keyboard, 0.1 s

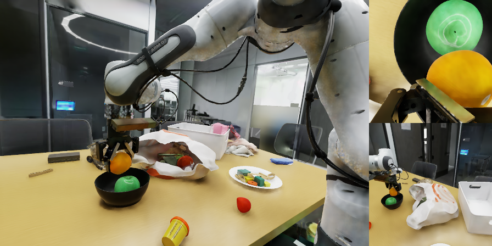R -208 244 540, 2 100 1, -66 2 -75, 71. Camera 339, 1 13 99, 100 -8 0

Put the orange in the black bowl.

> f5 x40
